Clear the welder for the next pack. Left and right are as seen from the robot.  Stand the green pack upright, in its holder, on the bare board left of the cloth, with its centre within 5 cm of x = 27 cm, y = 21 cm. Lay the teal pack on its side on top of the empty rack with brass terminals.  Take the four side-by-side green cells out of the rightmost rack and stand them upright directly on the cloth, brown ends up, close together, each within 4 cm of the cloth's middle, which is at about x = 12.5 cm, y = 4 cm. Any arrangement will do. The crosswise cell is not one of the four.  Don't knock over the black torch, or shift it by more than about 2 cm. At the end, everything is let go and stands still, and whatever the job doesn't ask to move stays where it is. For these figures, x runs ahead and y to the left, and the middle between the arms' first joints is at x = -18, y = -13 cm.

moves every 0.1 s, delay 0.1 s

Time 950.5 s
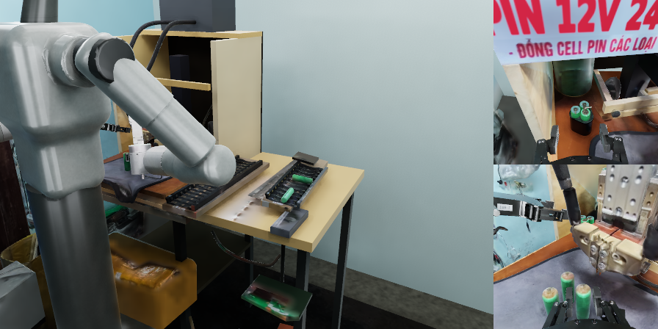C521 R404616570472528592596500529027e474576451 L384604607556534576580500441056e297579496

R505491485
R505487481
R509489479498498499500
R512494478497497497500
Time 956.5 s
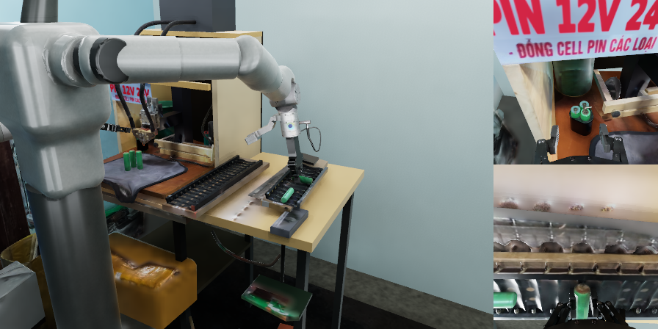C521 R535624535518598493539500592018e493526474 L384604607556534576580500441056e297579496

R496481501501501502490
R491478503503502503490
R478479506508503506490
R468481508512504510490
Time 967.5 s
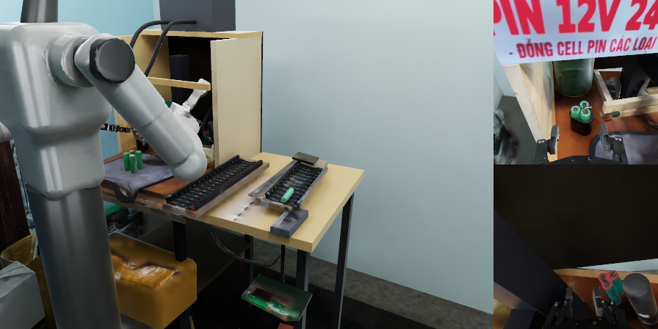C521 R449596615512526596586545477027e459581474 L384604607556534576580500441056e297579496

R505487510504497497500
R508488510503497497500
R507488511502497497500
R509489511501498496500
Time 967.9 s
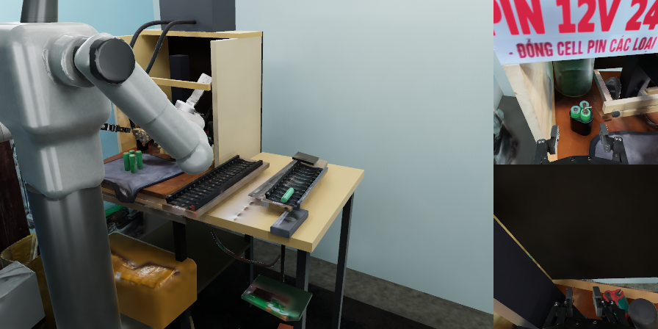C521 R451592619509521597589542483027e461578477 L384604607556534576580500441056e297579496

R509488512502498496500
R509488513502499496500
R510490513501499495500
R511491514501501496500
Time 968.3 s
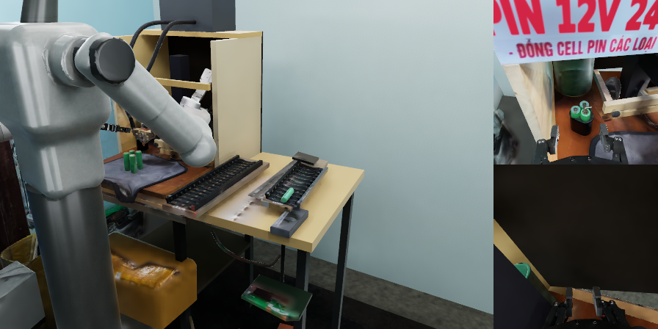C521 R455588624508519598592537485027e462574481 L384604607556534576580500441056e297579496

R512494514501503497500
R510498512500505500500
R510501511498506502500e497492513
R507504509498507504500e496492513
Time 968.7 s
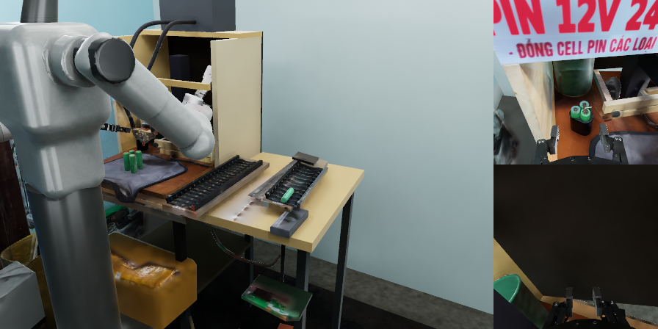C521 R459588628514520597590538480027e461572485 L384604607556534576580500441056e297579496

R505505509498507504500
R502508509498506505500
R503508509498505506500
R503509510497504505500
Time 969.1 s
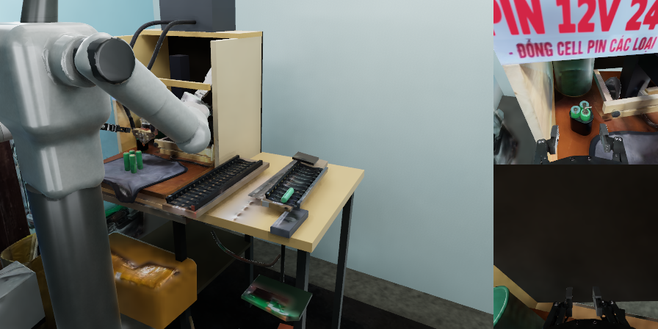C521 R461591632520524595585543471027e458570490 L384604607556534576580500441056e297579496

R503509511497504504500
R500510511496503503500
R499511511495503502500e494485517
R496510508495503501500e495486515
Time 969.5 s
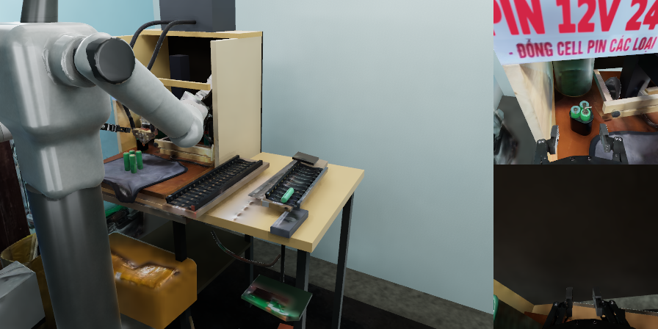C521 R461596636524532592581546463027e454566496 L384604607556534576580500441056e297579496

R494506506496502499500
R494503504
R500499502
R502498500
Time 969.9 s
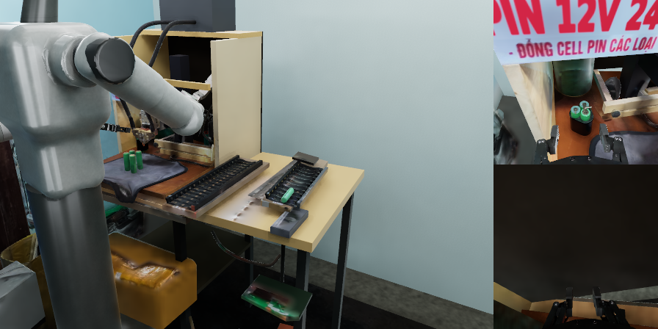C521 R459597637524534591581545461027e454563499 L384604607556534576580500441056e297579496

hold
hold
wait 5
R499503499498500500540
R499507499496500501540
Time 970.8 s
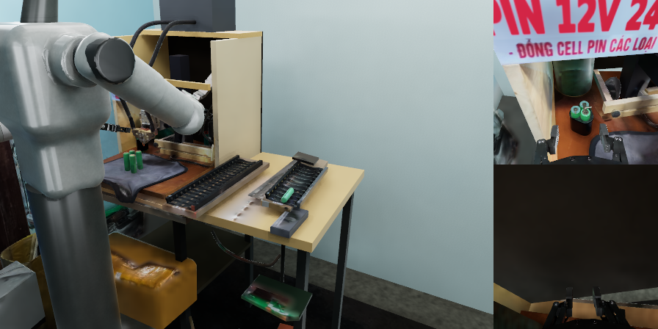C521 R460598637525535590581544461038e454562500 L384604607556534576580500441056e297579496

R498508499496500501532
R498507499496500500512
R497507499496500501500
R498506499497500501500
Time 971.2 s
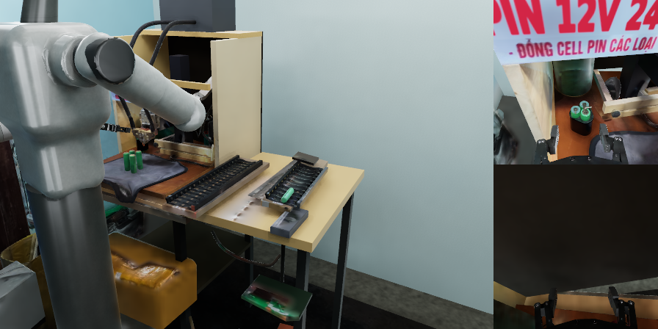C521 R459602636524541588579544458069e455560501 L384604607556534576580500441056e297579496

R499506499497499500500
R499508499496499500500
R499507499496498499500
R500504500497498497500e500498501
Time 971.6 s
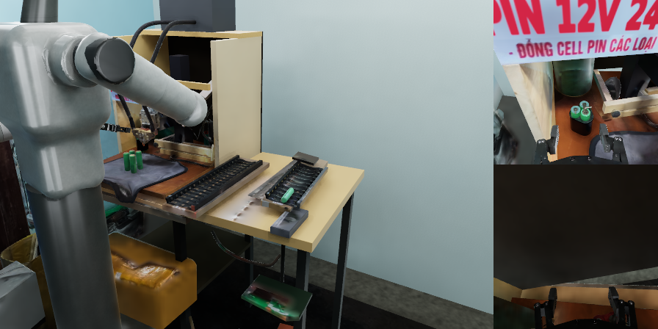C521 R459605635523546586580542456069e456558502 L384604607556534576580500441056e297579496

R500505499497497498500
R500507498497497498500
R500506499497497497500
R501506498497497496500
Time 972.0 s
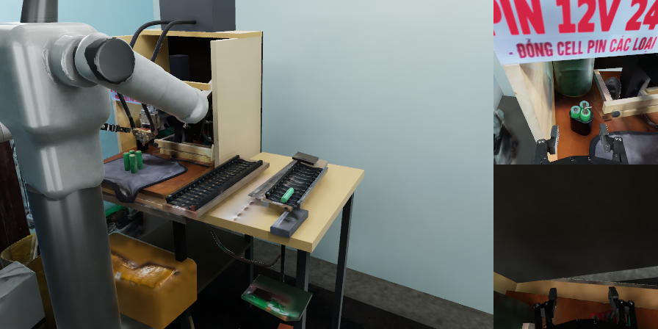C521 R459609634521549584583537458069e456556502 L384604607556534576580500441056e297579496

R500505499498497496500
R499504499498496496500
R500505498498497495500
R501504498499497495500
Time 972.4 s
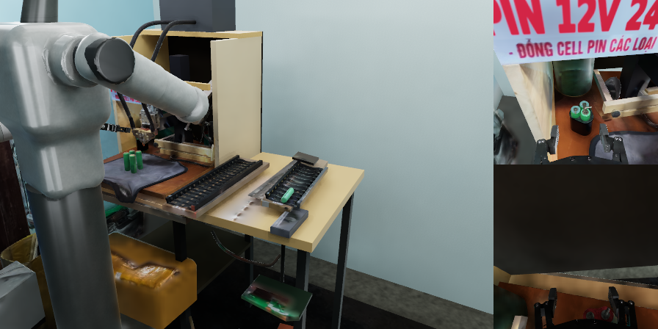C521 R458610633521550584586531460069e457556502 L384604607556534576580500441056e297579496

R500505498499497495500
R501505498498497495500
R500503499499498497500
hold
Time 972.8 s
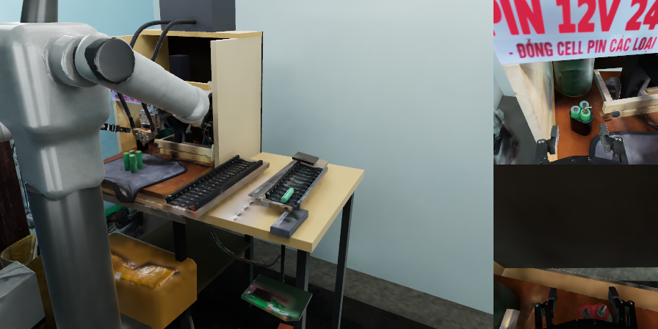C521 R458612633521551584589526462069e457556502 L384604607556534576580500441056e297579496

hold
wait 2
R500501500500499498500
R500502499499498497500
R500503499499498496500
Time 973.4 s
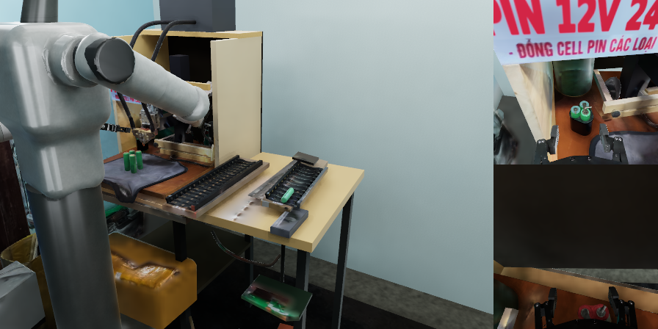C521 R459613632521551584590523464069e457556502 L384604607556534576580500441056e297579496

R500503499499497496500
R500503499499497496500
R500503499499498496500
R500503499499498496500
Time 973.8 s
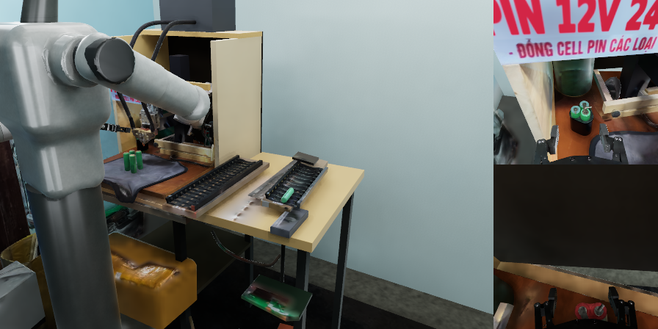C521 R459614632521550584592519466069e457556502 L384604607556534576580500441056e297579496

R500504499499497496500
R499503499500497495500
R499503499499498495500
R499504499499498496500
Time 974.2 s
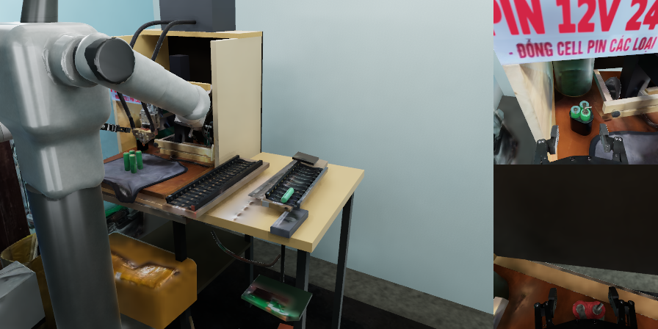C521 R459615632521550584594512469069e457556502 L384604607556534576580500441056e297579496

R499504499499498496500
R499503500500497496500
R498503500500497496500
R499503500499498496500
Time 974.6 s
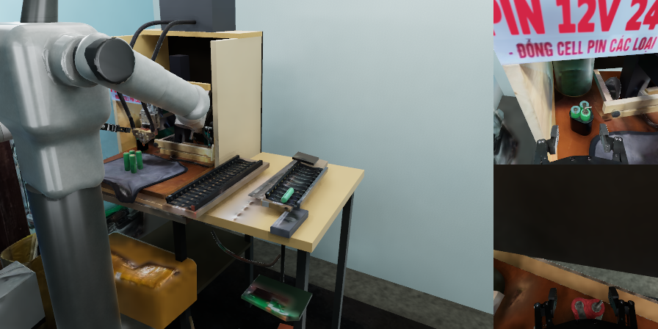C521 R459616631521549584596507472069e457556502 L384604607556534576580500441056e297579496

R498503500499498496500
R498501500500498497500
hold
hold
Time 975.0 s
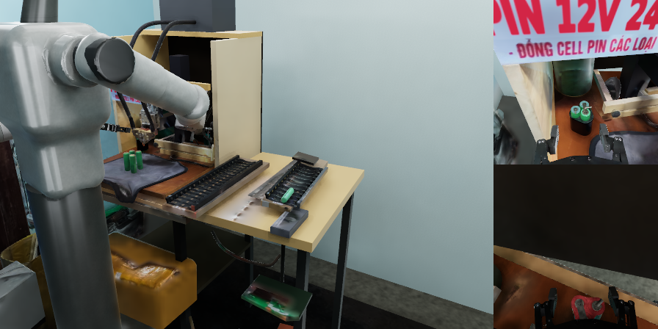C521 R459617631521549585596504474069e457556502 L384604607556534576580500441056e297579496

hold
hold
R499500501500500500460
R499500501500500500460
R499500500500500500460
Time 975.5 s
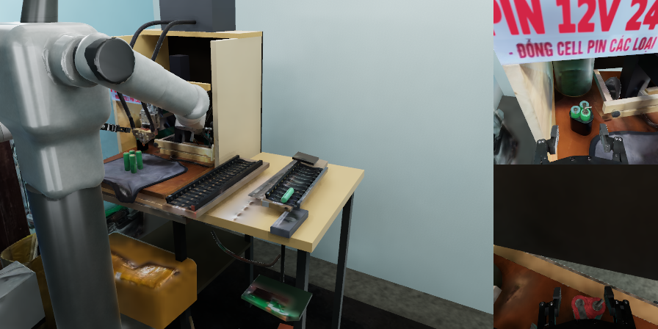C521 R459617631521549585596503474039e457556502 L384604607556534576580500441056e297579496

R499500500500500500462
R499500500500500500463
R501500500500500500463
R501500500500500500463
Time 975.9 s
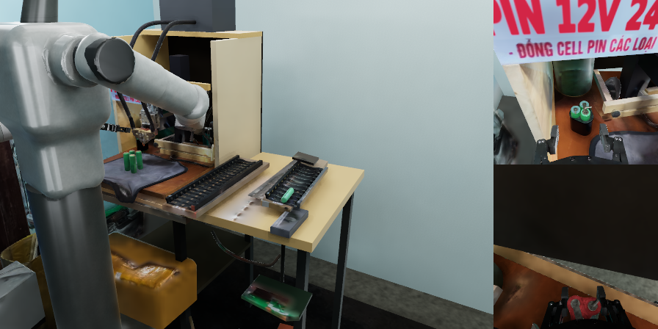C521 R458617631521549585596503474038e457556502 L384604607556534576580500441056e297579496

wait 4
R500499500500501502490
R500497500500502503490
R500496500501503504490
R500496501501503505490
R500496501501502505490
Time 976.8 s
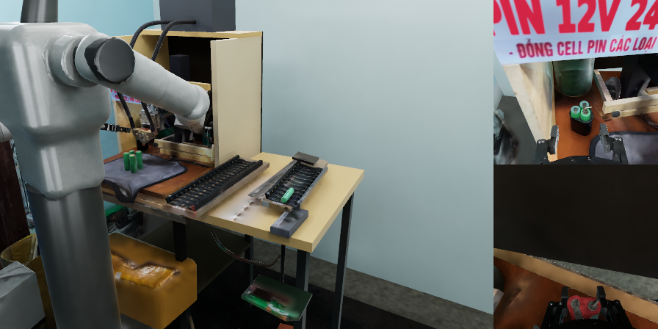C521 R459616632521549584595508471038e457556502 L384604607556534576580500441056e297579496

R500497500500502505490
R500497500500502505490
R500497501501503504490
R500496501501503504490
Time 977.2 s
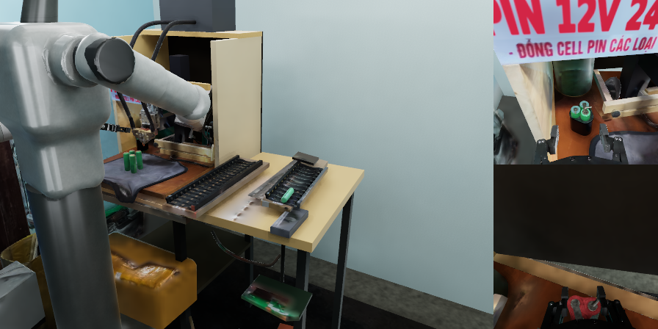C521 R459615632521550584594513469038e458556502 L384604607556534576580500441056e297579496

R499497501501503505490
R498497501501502505490
R499497501500502505490
R499496502501503505490
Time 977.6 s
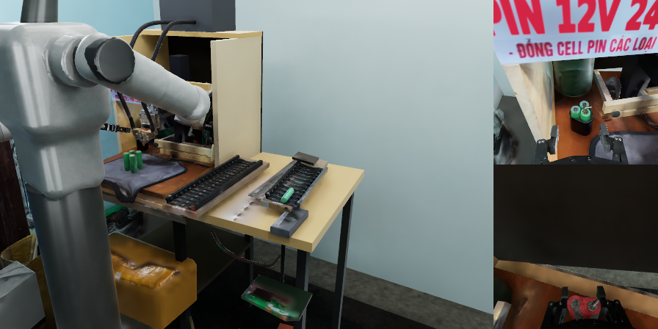C521 R459613632521550584592520465038e457556502 L384604607556534576580500441056e297579496

R499495502501503505490
R499495502501503506490
R498494502501504507490
R498493503502504507490
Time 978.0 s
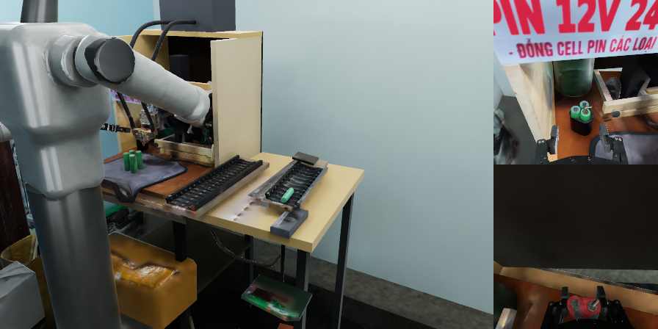C521 R459612633521551584589526462038e457556502 L384604607556534576580500441056e297579496

R497492503503504507490
R497493503503504507490
R498493503503504506490
R498492503503504505490
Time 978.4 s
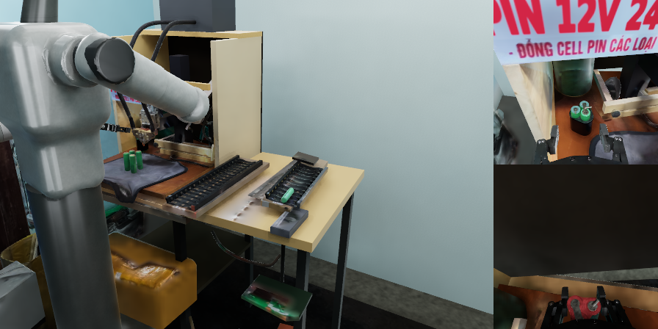C521 R459608634522549585583536458038e457556502 L384604607556534576580500441056e297579496

R498491503504504505490
R497490503504503504490
R498490503504503503490
R500489504505503502490
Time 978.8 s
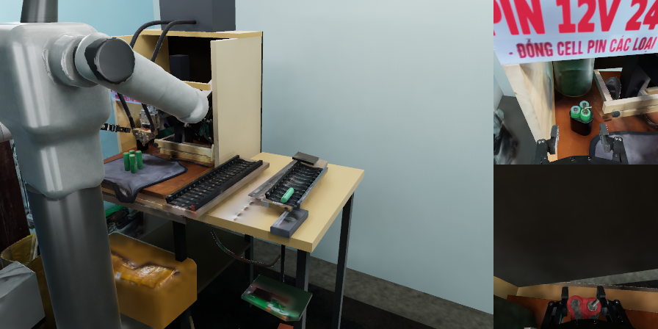C521 R459605635523545586580541457038e457557502 L384604607556534576580500441056e297579496

R501490504505502502490
R502489503504501501490
R503488503504501501490
R504488501505501500490
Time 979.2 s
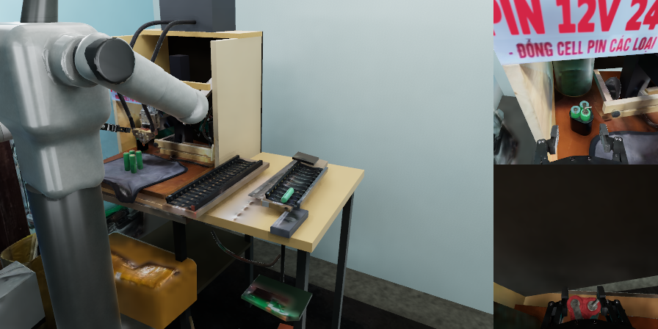C521 R460600637525539588578545458038e457557501 L384604607556534576580500441056e297579496

R503487499505501499490
R502488496505500499490
R502490495505500499490
R502492493504501498490
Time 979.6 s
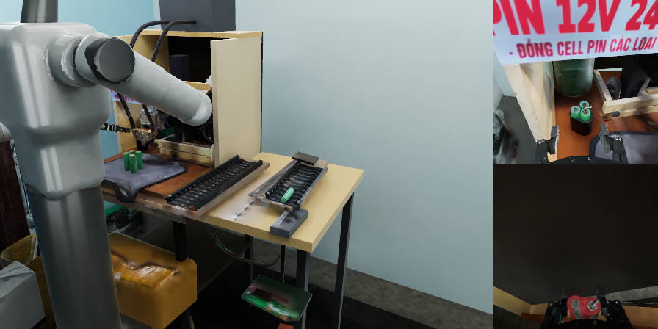C521 R461595636526533591579547460038e460558500 L384604607556534576580500441056e297579496

R500492492504501498490
R498492491504500499490
R500493491503500499490
R500497494
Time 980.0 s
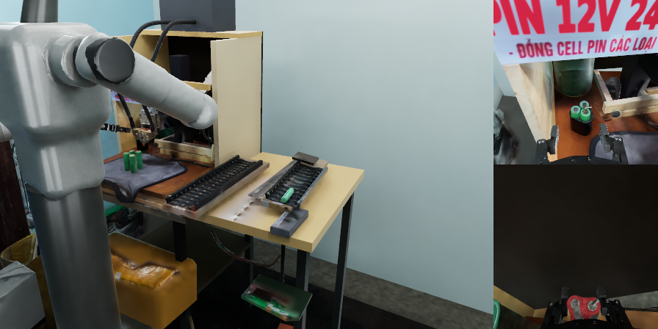C521 R461592633527528592580547462038e462559497 L384604607556534576580500441056e297579496

R500499498
hold
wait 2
R499497495502501499490
R498493490504501499490
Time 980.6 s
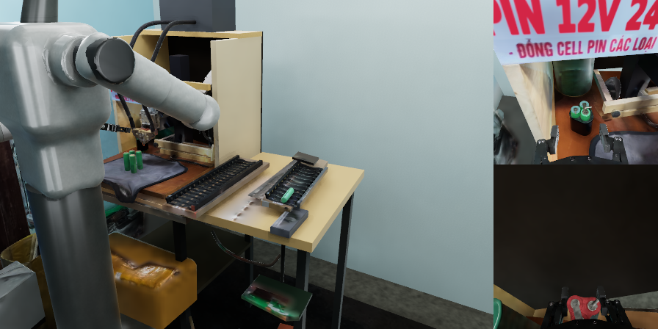C521 R461590631528525593580547463038e464560495 L384604607556534576580500441056e297579496

R495494487504502499490
R496495486504503499490
R493497487504502500490
R493500487503502501490
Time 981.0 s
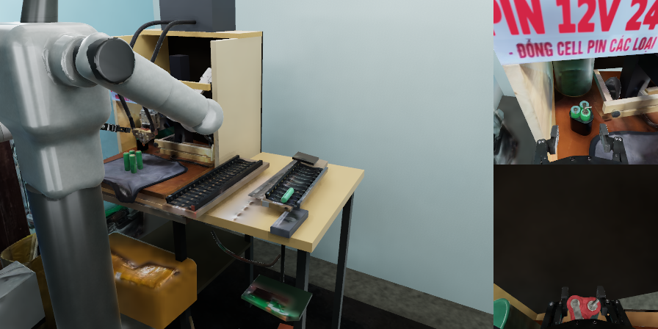C521 R459588626532519593579548463038e466562492 L384604607556534576580500441056e297579496

R493503488502502501490
R492503489502502501490
R493505489
R494506490501501501490
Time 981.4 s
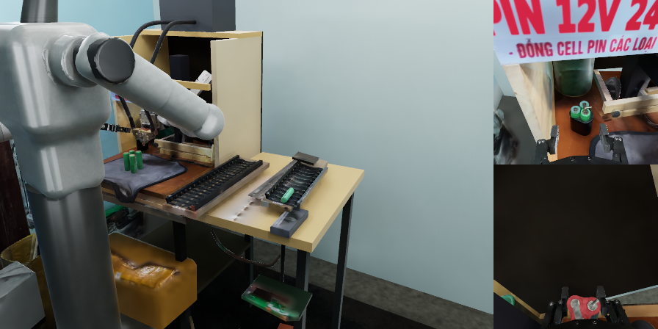C521 R457589622534517592578550462038e466564490 L384604607556534576580500441056e297579496

R496507490
R495507490499501501490
R496508490
R496507491499499500490
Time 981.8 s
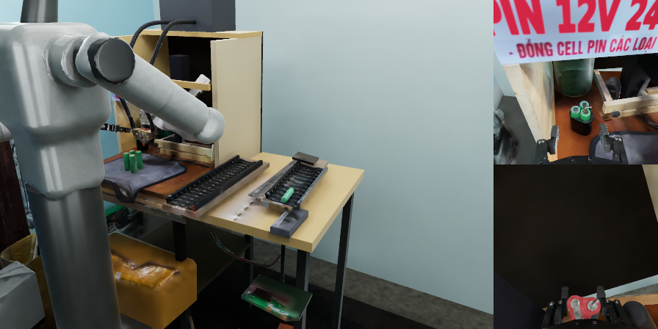C521 R455591618535518592577550461038e467566488 L384604607556534576580500441056e297579496

R498509492497498500490
R498508493496498499490
R498507494496498499490
R497507494496497499490
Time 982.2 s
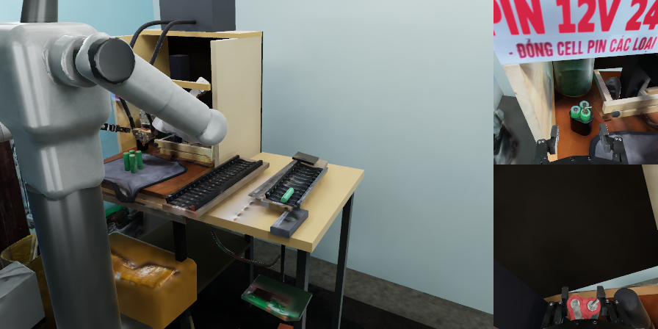C521 R454594616533522592579548461038e468566486 L384604607556534576580500441056e297579496

R498505495496497499490
R498504496496497498490
R497503498496497498490
R497504498495497498490
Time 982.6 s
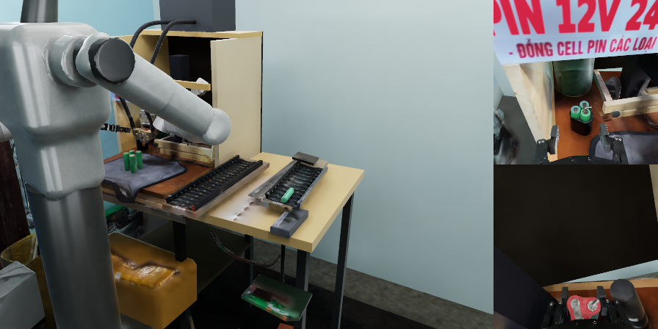C521 R453597614529526592581544462038e470565485 L384604607556534576580500441056e297579496

R497505499496497498490
R498505499496497498490
R498508499497497497490
R499508500499498497490
